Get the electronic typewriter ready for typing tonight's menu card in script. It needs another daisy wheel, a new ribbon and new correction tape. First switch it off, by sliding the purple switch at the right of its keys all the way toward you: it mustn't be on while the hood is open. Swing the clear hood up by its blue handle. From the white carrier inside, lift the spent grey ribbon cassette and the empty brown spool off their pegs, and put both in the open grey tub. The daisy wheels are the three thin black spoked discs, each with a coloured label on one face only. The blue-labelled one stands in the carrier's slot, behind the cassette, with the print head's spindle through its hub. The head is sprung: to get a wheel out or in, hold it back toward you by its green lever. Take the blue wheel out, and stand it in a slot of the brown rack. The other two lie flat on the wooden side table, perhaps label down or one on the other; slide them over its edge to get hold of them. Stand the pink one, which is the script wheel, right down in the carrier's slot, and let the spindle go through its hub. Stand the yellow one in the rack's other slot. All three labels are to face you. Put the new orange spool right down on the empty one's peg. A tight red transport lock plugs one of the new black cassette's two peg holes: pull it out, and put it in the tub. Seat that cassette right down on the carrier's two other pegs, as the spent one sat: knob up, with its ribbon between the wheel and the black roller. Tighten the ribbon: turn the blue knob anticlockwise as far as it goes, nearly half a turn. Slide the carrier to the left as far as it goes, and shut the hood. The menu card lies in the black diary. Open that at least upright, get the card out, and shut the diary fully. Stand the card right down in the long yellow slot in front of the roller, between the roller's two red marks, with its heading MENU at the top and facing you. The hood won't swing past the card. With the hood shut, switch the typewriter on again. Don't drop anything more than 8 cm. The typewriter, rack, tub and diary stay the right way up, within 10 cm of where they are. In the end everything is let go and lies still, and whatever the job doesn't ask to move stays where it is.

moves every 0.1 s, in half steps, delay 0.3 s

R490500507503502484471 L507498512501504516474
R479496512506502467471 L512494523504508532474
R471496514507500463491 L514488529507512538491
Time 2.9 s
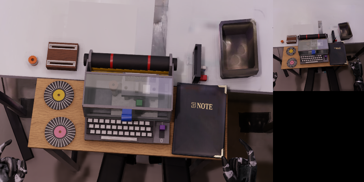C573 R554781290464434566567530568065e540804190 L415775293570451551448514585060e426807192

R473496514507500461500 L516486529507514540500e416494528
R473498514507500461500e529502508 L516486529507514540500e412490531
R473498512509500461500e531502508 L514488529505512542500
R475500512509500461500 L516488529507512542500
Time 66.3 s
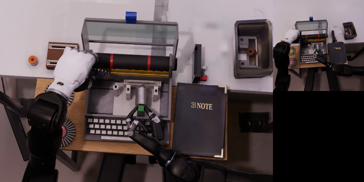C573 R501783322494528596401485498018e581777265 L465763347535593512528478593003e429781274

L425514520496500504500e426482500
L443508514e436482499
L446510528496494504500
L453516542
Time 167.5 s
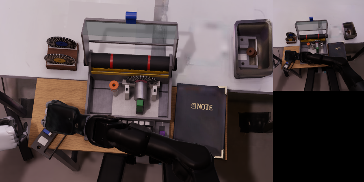C573 R441796322467594497408469525015e528763283 L413791314516562577598497482037e357740247

R490498501484512499500 L545516485506516500500
R492498499488510499500 L543514487506514500500
R494500498484512497500e484482503 L541514489508516501500
R494500500484512497500e482480505 L541514489506516502500
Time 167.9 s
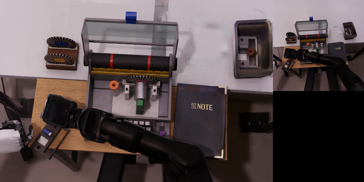C573 R440797323468594486412477542015e523761283 L419793312522559578596500473037e358741248

R496498504490508495500 L539512491506514502500
R498498502496506496500 L526504496504508500500
R496498500494506498500 L520504502504506500500
R498500498490506499500 L519506507504508502500
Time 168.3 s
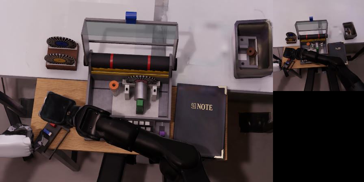C573 R440798323469592478416483551015e521759283 L424797309527556578593503465037e360744250

R498500498490506499500 L521506506504508500500
R498500500492508499500 L519506507504508500500
R496500500492508499500 L516506505504508502500
R496500498492506499500e490484505 L516506505504506502500
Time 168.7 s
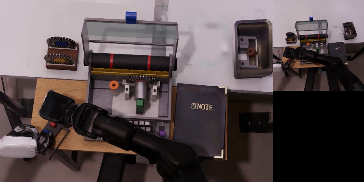C573 R440798323468591474418487555015e519758283 L427798309531555578592504461037e361746252

R498500498492506499500e492484505 L516504505504506500500
R500498506 L510502503e507496514
R500498504 L506500504e505494510
L504496504
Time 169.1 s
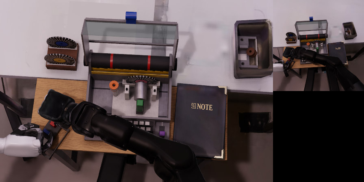C573 R439798322467590470421491560015e517757283 L430799310533554578590506457037e363747254

L504494504
L504496502
L502498502
hold
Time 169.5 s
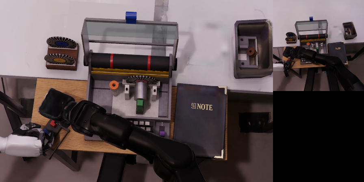C573 R440798323467590471421491561015e517756284 L430800310534554577590507456037e363747255

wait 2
R502508496500500500515 L502508496
R501514492500500500515 L499518490
R501516488500500498508 L499526490
R499512488 L497530492
R499516492 L498528496
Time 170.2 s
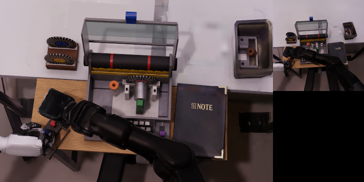C573 R440799322468590470421492561027e517756283 L431800310535552578590506456037e364747255

R502520496 L498526498
R502518498 L498522498
R502516500 L500514496
R502518500e502498502 L500508496
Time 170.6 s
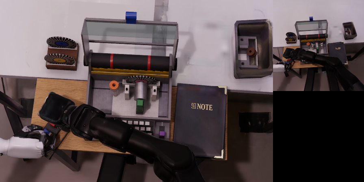C573 R439801320468590470421492561027e517758283 L430804310534553578590506457037e364749255

R500520500e500498502 L498504496
R502514504 L498504496
R502504504 L498504496
L498504498
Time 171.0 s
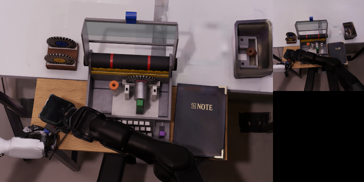C573 R439805320468590470421492561027e517758282 L431806310534553578590506457037e365751255

hold
hold
hold
R498500502502498500470 L500500500500506500469
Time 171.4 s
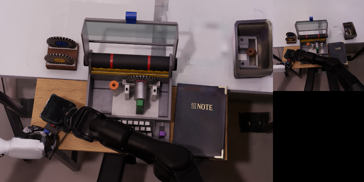C573 R440805321468590470421492561027e517758282 L430806309534553578590506456037e365751256

R494496506502500500470 L500500502500512500469
R496498504500500500490 L500498506500508500489
R498498502500500500490 L502498506500502500489
R500498502500500500490 L502498502500500500489
L504498502
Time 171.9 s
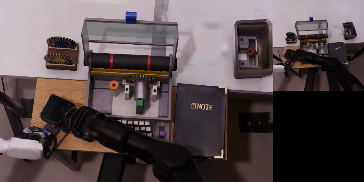C573 R439805321468590471421492561014e516758282 L430806309538553576587506452025e366751256

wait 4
R500492502
R502486502
R502482504
R500478502
R498468500 L498502498
R496460500 L496504498
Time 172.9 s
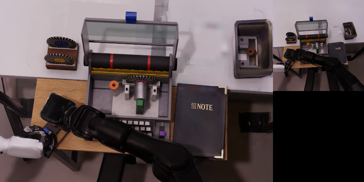C573 R440804321469590470421493561015e516757283 L431806309539553576587506451025e366751257

R494456500 L496504498
R498458502
R502478504
R504492506e507486508
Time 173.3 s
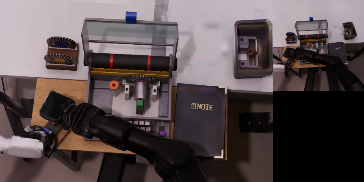C573 R439797321468590470421492561015e517755284 L430807309538553575587506451025e366751257

R504500502e506490506
R504500506
R502500504
hold
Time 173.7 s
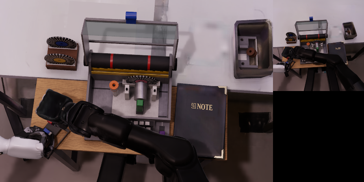C573 R439795321468590470421492561015e518752285 L430806309538553575587506451025e366751257

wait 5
R506480502
R514462503502502500490
R537456513508504497490
R558458522510506497490
R560466526508506497490
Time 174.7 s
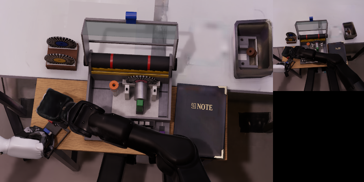C573 R440792321468590471421492561015e520751287 L430806309538553575587506451025e366751257

R566472527508508497490
R572474525508508497490
R578476524508508495490
R556486522506506496490
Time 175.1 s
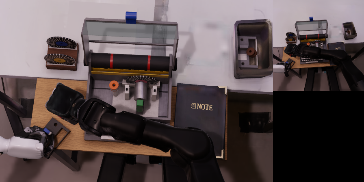C573 R450784324468592477423489563015e530748290 L430806309538553575587506451025e366751257

R556488520506506498490e544514499 L500496502500498500490
R565486517506506498490e552520496 L500490504500496500490
R575488516504508498490 L500486502500494500490
R555494516502506498490 L496488502
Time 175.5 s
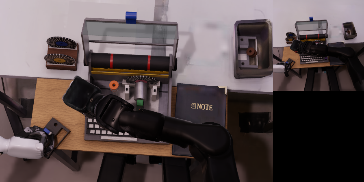C573 R461780328470594484425487565015e540746292 L431806309538553576587506452025e366751257

R555490518504506498490 L496492506500488500490
R565488517506506498490e547516490 L499498510500480500490
R580486520508508497490e555520488 L501498508498476498490
R557496512502508498490 L500502502498484498490
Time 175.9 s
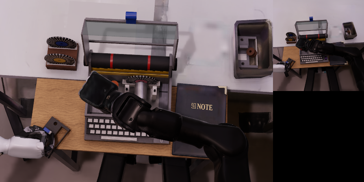C573 R472777330470594487427486567015e549748291 L431805310533553578590507457025e365750256

R557498512502508496490 L500500502498486500490
R565490515506508498490 L499498508500478500490
R578486520508510497490e553514484 L499496508500476500490
R559494516504508498490e535520485 L500498502498486498490
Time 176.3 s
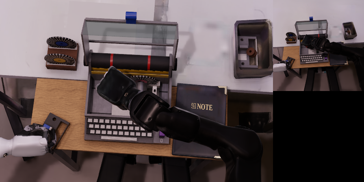C573 R483775332471595492430485570015e558750289 L431805313522554581595507470025e364750254

R555500510502506498490 L502500502498484498490e497512486
R563498511504508496490 L501500508500476500490e497514486
R578492518506510496490 L504500506500476498490
R582492522508512495490 L506502504498478498490
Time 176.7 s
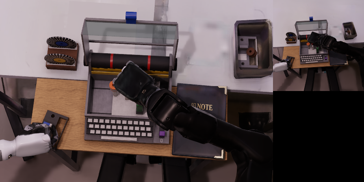C573 R494773334471596497433482572015e566751287 L431804315510553584598507484025e363750252

R584494522508512495490e550510476 L506500506498478498490
R582494520508512497490e548512474 L506500506500478498490
R555502510502508498490 L508500501500486498490
R557504512504508496490 L508500499498486498490
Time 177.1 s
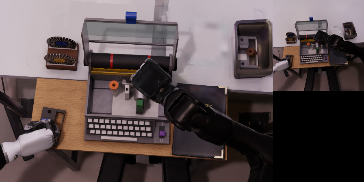C573 R508770338473596504437479575015e574751284 L431804318494553585600507503025e362752250

R565500517506510498490 L504500506498480498490
R578498524508512497490 L506498506500478498490
R559500518504510496490 L508500501500486498490
R560502520504510496490 L510500501500486498490
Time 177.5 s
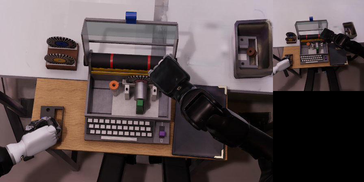C573 R519770340475596509442478578015e581752281 L431804320482553583598508516025e363754250

R566502525508510497490e527508480 L506500506500480498490
R578504530508514497490e530508476 L510498505500478498490
R555508518502510498490 L510498503500486496490
R554508522502510496490 L510496503500486496490
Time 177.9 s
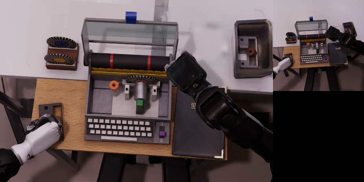C573 R531769344477596515445474580015e587751277 L431805321470553580595509530025e364757251

R561504532506512496490 L507496508500480498490
R573506537508514497490 L511494507500478498490
R552506522504510498490 L512496503500486496490
R552510524504510496490 L512498503502486496490e516528503
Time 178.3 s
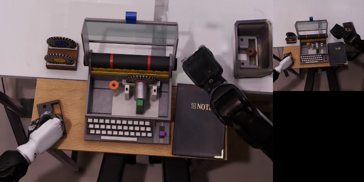C573 R541770348480596520451472583015e591752274 L431804323459553575590509543025e367760252

R559508534506512496490 L506498506502480498490e522532504
R567512539506514498490 L510500505500478498490
R548508524504510498490 L512500501500488498490
R546510527504512498490 L510498503502486498490
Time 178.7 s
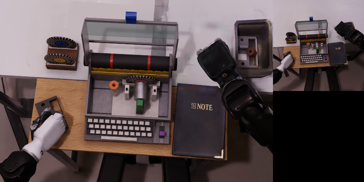C573 R551770354483595526456469584015e593752272 L431804325449553568583508555025e370764253

R553512538506514498490 L504500506502478500490
R559516544506516498490 L511500507500478498490
R555516544506514498490 L512500505500478498490
R555518542506514496490 L511496507502478498490
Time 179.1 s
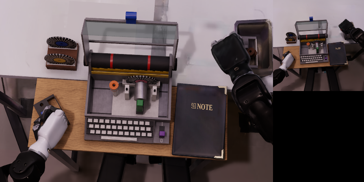C573 R562772360487594531463466587015e594752272 L431804326440553560574509567025e374769255

R555518544506514496490 L513496507502478498490
R534514528504508498490 L511496507502486498490
R532518528504510498490 L513496507504486498490
R541522537508514497490 L507494508504478498490e540534505
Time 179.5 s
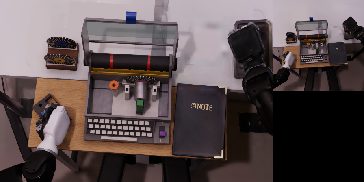C573 R574775368492592538472462588015e592752273 L432805327430553548562509578025e381774258

R549528540508516497490 L511498507502476498490e548538504
R541536537508516497490 L512502503500470498490
R533540534508518497490 L510506501500466498490
R511552517502510500490 L514504505500464498490
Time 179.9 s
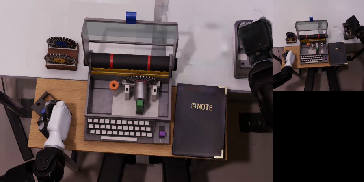C573 R583778374498590543478457588015e588753276 L432803329424552539550507586025e389779259

R494556504 L515498507502466498490e617588459
R492540499 L516514495497478492490
R496538496 L515524489493482492490
R496536498 L504510498498482500490
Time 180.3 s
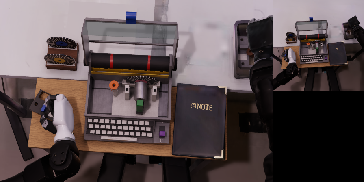C573 R587785378502588547485454587015e582756278 L431801332416550520526505597025e402788259

R496536498 L506506500500482498490
R496528496 L510506497498490498490
R496522498 L508508497
R496520500 L504508500
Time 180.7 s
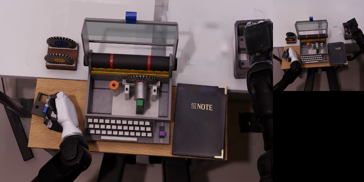C573 R588791378502588547485454587015e579758279 L432804331415552508514506599025e414796255

R496522500 L502508500e521514482
R492522501 L504506500e525516480
R492520501 L508514495
R492514501 L506510498
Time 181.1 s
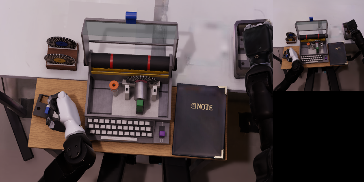C573 R588795378502588547485454588015e577759279 L432805331415552506511507599025e419797253

R494508500 L502504500
R494504500
hold
hold
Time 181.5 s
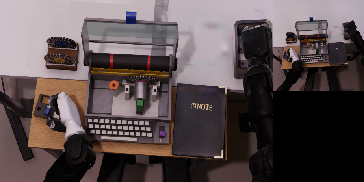C573 R587797378502589546485454588015e576760280 L433806330415553506512507599025e421799251

hold
hold
hold
hold
hold
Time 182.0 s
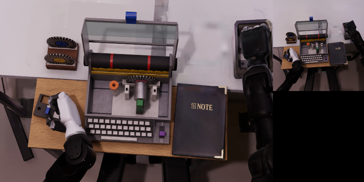C573 R587797378502589546485454588015e575760280 L433806330415553506512507599025e421799251

R502500500500500500519 L500500500500500500524
R500500500500500500519 L500500500500500500524
R500500500500500500509 L500500500500500500512
hold
hold
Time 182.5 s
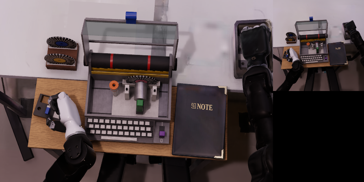C573 R587798378502589546485455588021e575760280 L432807330415553506511508599036e421799251

hold
hold
hold
R502472502 L498480500
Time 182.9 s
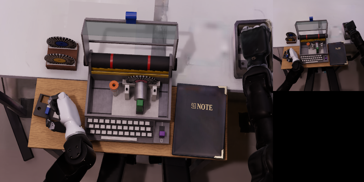C573 R587798378502589546485455588022e576759280 L432807330415553506511508599037e421799251

R502446502 L496462500
R506430504 L496462502502510500500
R510430503 L496472502504520498500
R505448492506490496500 L488484501504528498500
R495462484507478491500 L484494499502534500500
R492480471507472487500 L480498498500536502500
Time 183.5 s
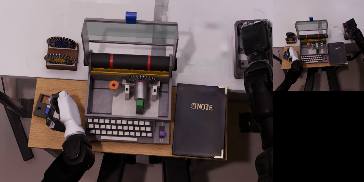C573 R586788378502589545484456588022e581757279 L434801331417554513520506598037e418798252

R487488463507468485500 L478496498500536502500e395466494
R481490455507466485500 L480496498498536500500e388450500
R478490451507466485500 L476490502498536504500
R474492448507466485500 L479486508498536504500
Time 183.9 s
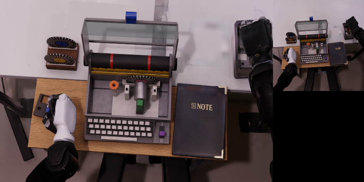C573 R581781375498586550464452580022e589755274 L434800330426557535545504589037e404795249

R472494448507466485500 L482490507496536502500
R468494444507466485500 L484492507494536502500e417424510
R466494442507466485500 L484494507494536502500e419414516
R463494441507466485500 L479490510494534504500
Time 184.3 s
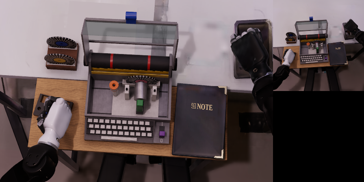C573 R573778367494584555440453565022e597755267 L434799330439559553568506573037e387785249

R463496441505466486500 L481492509492534503500
R481498463503480492500 L486494507496520502500
R481496465503480492500 L484496507496518502500e467438516
R466494452505472488500 L494500504492530501500e466426523
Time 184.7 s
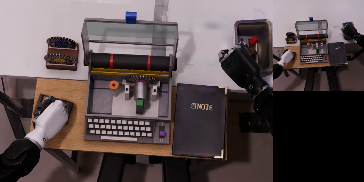C573 R564776357488582557422457545022e603753262 L434798329457563564586507551037e375773251

R475496462503480492500 L485492509496520504500
R475492464504480494500 L483490511496518502500
R464490453505472490500e518466495 L494498504490528499500
R471492464503478492500e514466497 L490500505492520501500e488446521
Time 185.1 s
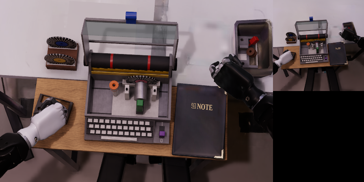C573 R557774351484581557413461531022e606750260 L433798330466565568592509537037e370763254

R475486466505478492500 L489496509494518502500e490442525
R467482456509472489500 L492496505492528503500
R473490464505480492500 L493494509494520500500
R473492462503480492500 L490498507494520500500
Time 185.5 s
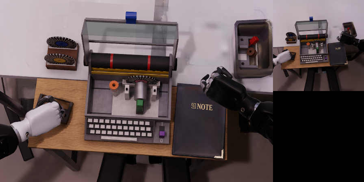C573 R551774344480580556407466516022e608746259 L434799328481570568598509518037e368756256

R462492453505472490500 L492504501490528501500e508456529
R471492462504478494500e504468504 L490502505492518503500e508456529
R473492466506480494500e504466506 L489494511496518502500
R473486464507476491500 L495492508494522498500
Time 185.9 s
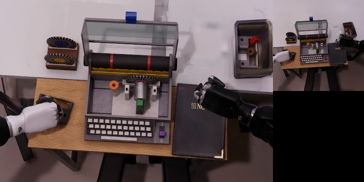C573 R543772335476580555404473497022e610743258 L434800327495576565600508498037e368750261

R469484464505476492500 L492500507492520501500
R485490481504488496500 L498502504496510500500e514472525
R487494483502490498500 L500502504498508502500e514468523
R487496481502490496500e498478506 L496498504498512504500
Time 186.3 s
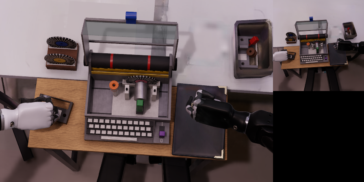C573 R537771329472579554404478482022e610739259 L432800327505579562598507484037e371745265

R484496479502488496500e499476508 L496494506498510500500
R487490485504490498500 L500498504498508500500
R489490491504492498500 L498502502496508502500e516478521
R489496489502494498500 L498502502496506502500e518472523
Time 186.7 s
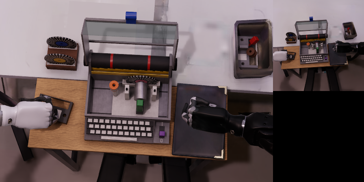C573 R534772325470580552405481475022e610736260 L431800327509580559597506477037e373741269

R489496487502494498500 L498496506500506502500
R489498487502492498500e498482506 L500496506500508500500
R491498491502494498500e497480508
R496494496 Le509486511
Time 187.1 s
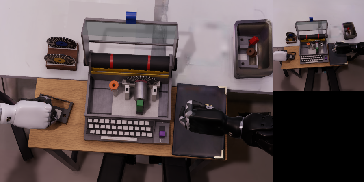C573 R532770323469579552406483470022e609734261 L431801327511582556596506472037e376739272

R498492500 Le507486508
L500496502
hold
hold
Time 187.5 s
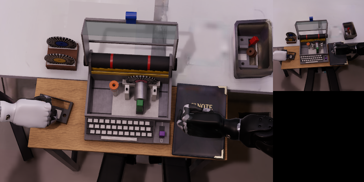C573 R530770322469579552407485467022e609732262 L430801326512582555595506470037e377737274

hold
hold
hold
hold
